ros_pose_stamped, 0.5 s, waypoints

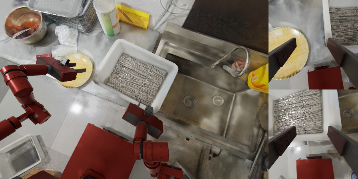R 572 -142 189, 54 8 -84, -10 -98 -15, 63. L 612 263 188, 51 -19 -84, -11 -98 15, 64. Base. Head 0 40. Camera 482 -120 871, 20 9 -97, 41 -91 0
right_pose: {position: {x: 0.5717, y: -0.1416, z: 0.1891}, orientation: {x: -0.956, y: 0.068, z: -0.278, w: 0.061}}
right_gripper: {position: 0.0632}
left_pose: {position: {x: 0.6122, y: 0.2633, z: 0.1882}, orientation: {x: 0.959, y: -0.033, z: 0.269, w: 0.089}}
left_gripper: {position: 0.0643}
base: {forward: 0.0000, left: 0.0000, turn_left: 0.000}
head: {pan: 0.000, tilt: 0.699}

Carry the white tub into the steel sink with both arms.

right_pose: {position: {x: 0.5718, y: -0.1413, z: 0.1890}, orientation: {x: -0.956, y: 0.067, z: -0.278, w: 0.061}}
right_gripper: {position: 0.0643}
left_pose: {position: {x: 0.6121, y: 0.2633, z: 0.1882}, orientation: {x: 0.959, y: -0.033, z: 0.268, w: 0.089}}
left_gripper: {position: 0.0642}
base: {forward: 0.0208, left: -0.0132, turn_left: 0.005}
